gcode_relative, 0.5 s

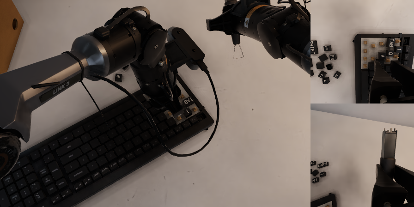R 518 -116 108, 71 19 -68, 27 -96 1, 24. L 351 13 53, 10 -16 -98, -82 -57 1, 26. Camera 21 -1 674, 45 4 -89, 6 -100 -2

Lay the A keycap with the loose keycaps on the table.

T1 G91 G1 X0.1 Y0.1 Z1.2 A0.1 B-0.1 C0.0 S0.0
T2 G91 G1 X10.2 Y-14.3 Z-8.7 A0.1 B-0.5 C0.1 S27.1
